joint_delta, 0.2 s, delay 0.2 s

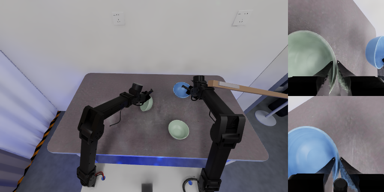R joints 2 114 100 -35 5 30, 540 -302 147, 62 -8 -78, -42 -88 -24, 8. L joints -28 119 93 -12 14 -54, 496 -3 132, 55 -56 -61, 10 -69 72, 6. Camera -63 8 800, 65 3 -76, 5 -100 0

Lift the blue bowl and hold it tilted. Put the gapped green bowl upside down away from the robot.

R501493496505496496492 L537625531839623282494
